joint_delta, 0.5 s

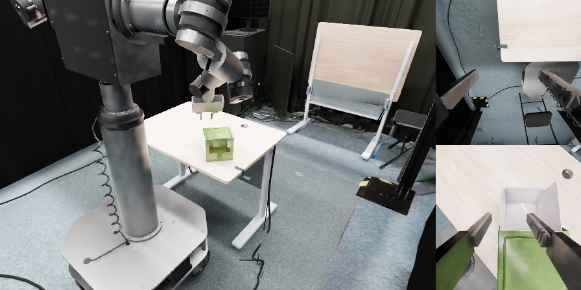R joints 150 -100 -27 52 51 -30 -135, 450 -30 178, 35 38 -86, 73 -68 0, 48. L joints -109 -65 124 -116 -35 117 -44, 350 455 310, -3 1 -100, -2 -100 -1, 78. Camera -523 -865 774, 68 53 -51, 62 -79 1

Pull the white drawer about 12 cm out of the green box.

R466492497461483527485499
